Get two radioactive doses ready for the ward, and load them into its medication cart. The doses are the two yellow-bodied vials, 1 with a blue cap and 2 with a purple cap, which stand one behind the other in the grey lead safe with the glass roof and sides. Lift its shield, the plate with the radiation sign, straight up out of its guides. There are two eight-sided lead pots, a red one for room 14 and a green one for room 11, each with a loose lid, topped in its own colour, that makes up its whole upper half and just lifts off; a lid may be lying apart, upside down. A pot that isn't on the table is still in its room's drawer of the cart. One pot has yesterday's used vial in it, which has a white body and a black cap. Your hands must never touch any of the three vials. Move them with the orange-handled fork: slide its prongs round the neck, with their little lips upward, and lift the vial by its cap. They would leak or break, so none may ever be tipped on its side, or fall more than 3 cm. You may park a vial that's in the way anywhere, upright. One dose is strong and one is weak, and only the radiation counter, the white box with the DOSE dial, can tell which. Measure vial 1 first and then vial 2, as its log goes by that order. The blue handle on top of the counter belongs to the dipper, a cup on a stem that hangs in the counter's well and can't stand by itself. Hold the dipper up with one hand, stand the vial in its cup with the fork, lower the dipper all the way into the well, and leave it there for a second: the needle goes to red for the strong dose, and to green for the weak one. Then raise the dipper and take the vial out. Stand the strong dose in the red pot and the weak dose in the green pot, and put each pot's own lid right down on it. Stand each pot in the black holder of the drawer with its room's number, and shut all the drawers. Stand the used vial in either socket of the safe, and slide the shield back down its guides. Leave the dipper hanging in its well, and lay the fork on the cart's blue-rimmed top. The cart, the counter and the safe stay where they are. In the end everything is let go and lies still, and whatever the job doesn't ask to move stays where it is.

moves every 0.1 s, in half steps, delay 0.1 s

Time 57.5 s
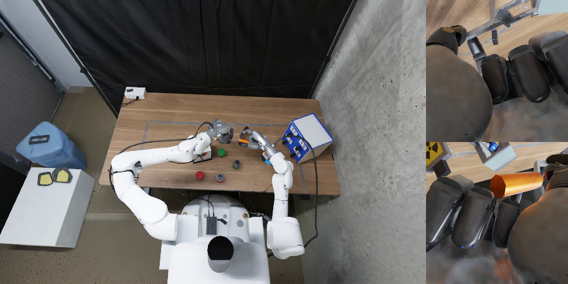C562 R541772399424564513481497402038e579780272 L527778403533594494521499598004e409719335

R500502500500500500461
R500502500500500500461
R500500500500500500486
R500500500500500500486
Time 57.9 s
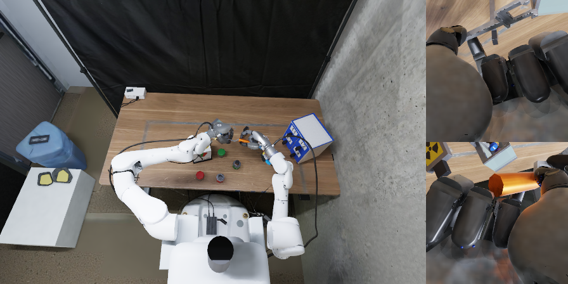C562 R541773399424564513480497402017e579780271 L527778403533594494521499598004e409719335

R500500500500500500486
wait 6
L500500500500500500540
L500500500500500500540
L500500500500500500528
L500500500500500500506
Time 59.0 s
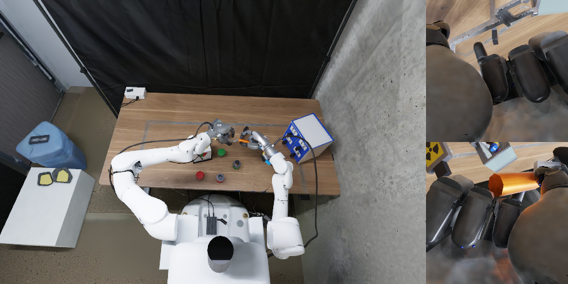C562 R541773399424564513480497402017e579780271 L527778403533594494521499598036e409719335

hold
hold
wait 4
L489472502
L479446505
